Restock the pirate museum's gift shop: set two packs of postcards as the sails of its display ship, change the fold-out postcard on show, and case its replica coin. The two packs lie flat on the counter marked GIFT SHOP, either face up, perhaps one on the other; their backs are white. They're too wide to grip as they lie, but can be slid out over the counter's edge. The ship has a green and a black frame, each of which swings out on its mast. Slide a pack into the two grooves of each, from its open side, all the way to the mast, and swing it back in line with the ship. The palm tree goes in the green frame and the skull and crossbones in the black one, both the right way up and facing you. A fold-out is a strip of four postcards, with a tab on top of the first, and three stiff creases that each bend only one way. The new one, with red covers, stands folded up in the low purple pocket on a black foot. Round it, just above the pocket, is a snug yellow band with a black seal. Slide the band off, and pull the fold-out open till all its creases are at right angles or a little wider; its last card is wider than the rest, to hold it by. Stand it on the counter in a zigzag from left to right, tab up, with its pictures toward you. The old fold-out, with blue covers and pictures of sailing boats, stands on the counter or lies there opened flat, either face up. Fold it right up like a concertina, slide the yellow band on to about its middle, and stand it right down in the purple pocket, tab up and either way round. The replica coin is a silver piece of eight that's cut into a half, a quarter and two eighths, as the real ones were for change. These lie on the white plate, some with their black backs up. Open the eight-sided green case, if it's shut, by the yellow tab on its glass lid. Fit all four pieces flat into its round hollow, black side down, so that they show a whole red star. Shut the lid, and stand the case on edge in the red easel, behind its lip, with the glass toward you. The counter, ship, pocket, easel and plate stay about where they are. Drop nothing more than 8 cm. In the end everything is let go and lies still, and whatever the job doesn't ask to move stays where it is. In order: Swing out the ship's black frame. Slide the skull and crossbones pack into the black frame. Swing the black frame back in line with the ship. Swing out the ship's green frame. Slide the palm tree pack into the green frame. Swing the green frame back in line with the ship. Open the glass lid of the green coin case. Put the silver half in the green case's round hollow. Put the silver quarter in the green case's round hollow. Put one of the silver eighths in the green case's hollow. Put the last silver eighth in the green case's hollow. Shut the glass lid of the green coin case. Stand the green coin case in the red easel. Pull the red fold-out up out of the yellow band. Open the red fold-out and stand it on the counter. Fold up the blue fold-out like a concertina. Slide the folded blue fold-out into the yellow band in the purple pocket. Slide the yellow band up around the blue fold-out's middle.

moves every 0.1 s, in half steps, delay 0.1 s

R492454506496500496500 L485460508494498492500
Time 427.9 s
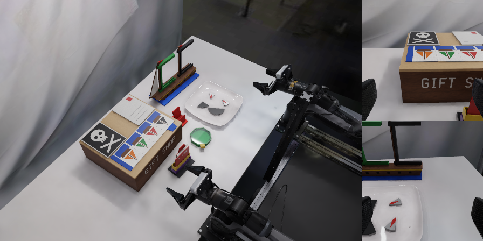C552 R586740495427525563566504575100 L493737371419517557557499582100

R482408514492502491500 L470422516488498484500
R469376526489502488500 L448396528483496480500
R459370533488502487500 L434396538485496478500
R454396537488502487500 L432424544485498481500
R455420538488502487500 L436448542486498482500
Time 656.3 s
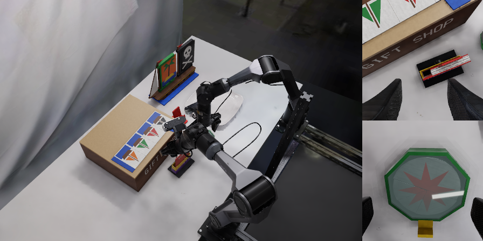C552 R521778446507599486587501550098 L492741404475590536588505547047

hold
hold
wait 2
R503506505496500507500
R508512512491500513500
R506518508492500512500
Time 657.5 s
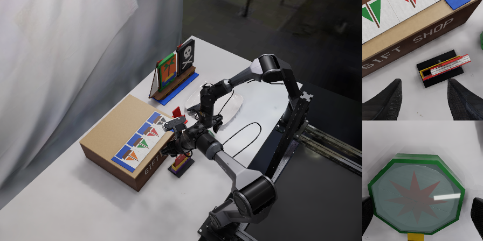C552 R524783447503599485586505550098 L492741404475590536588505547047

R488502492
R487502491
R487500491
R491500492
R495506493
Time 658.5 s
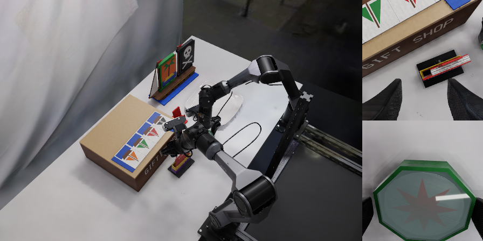C552 R522785447502599484586506550098 L492741404475590536588505547047

R504508496502500491500
R508510497508498483500
R507506498506498487488
R508504500504498493487
R503500500501500499494
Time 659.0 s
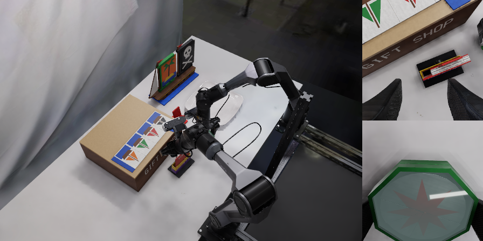C552 R522787446508599487586500551092 L492741404475590536588505547047

R501500499501500499495
R501500499501500499495
R501500499500500500495
R501500499500500500486
hold
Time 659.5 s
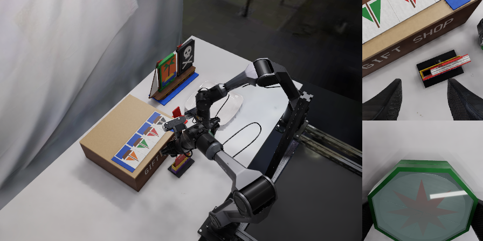C552 R522787447508599487586499551092 L492741404475590536588505547047

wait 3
R501494499
R501488499
R501466499
R503442500
R500446500
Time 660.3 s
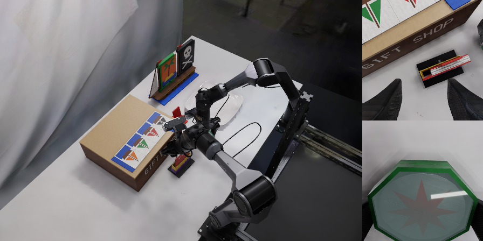C552 R523786446510599488586497551092 L492741404475590536588505547047

R492452500
R482462500498500509490
R482466500498500509490
R484468499498500509490
R484470499498500509490
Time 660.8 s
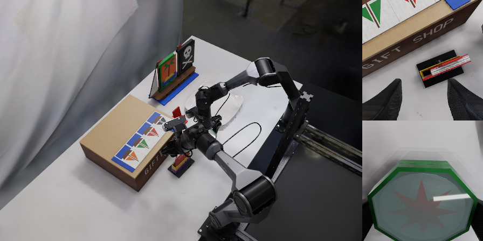C552 R524784446513599488586495551092 L492741404475590536588505547047

R487474499499500507490
R490482499
R496492499
hold
hold
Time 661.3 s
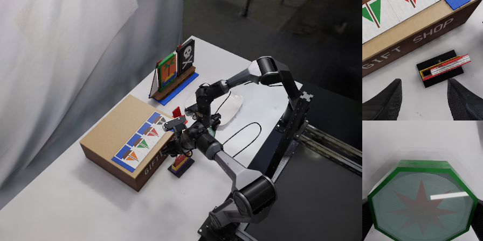C552 R522780446509599488586498551092 L492741404475590536588505547047

hold
R500488497489504512490
R497478495480506525490
R491472495475508537490
R480470495477512544490
R472468502481514548490
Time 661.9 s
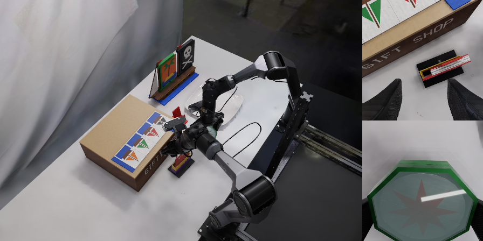C552 R524776445498598479586512549092 L492741404475590536588505547047

R469468507484516548490
R464468516491518549490
R462468525496522550490
R460466536501524549490
R457466545507526549490
